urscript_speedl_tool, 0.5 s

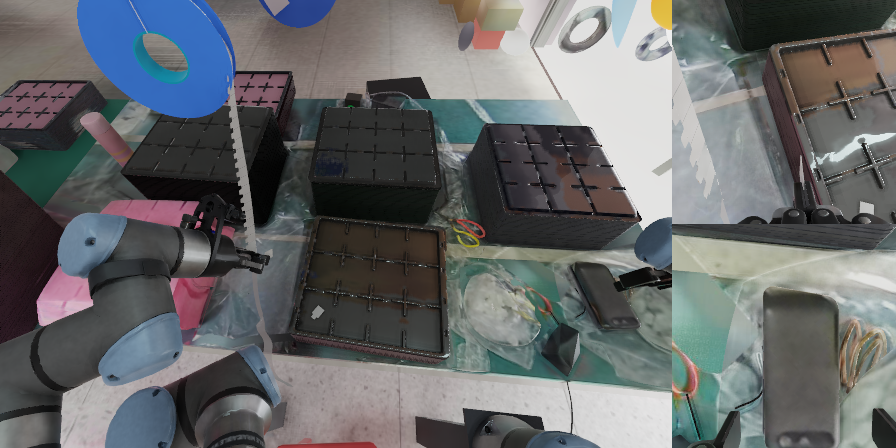R 647 631 220, 0 100 8, 100 0 3, 87. L -177 536 257, 39 86 33, 87 -23 -43, 2. Camera 750, -4 84 54, 100 4 0

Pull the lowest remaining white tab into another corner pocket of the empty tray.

speedl(in_tool([0.000, 0.000, 0.000, 0.00, 0.00, 0.00]), a=5) # right
rq_move(0) # right
speedl(in_tool([0.058, 0.197, 0.165, -0.32, -0.12, 0.19]), a=5) # left
rq_move(255) # left
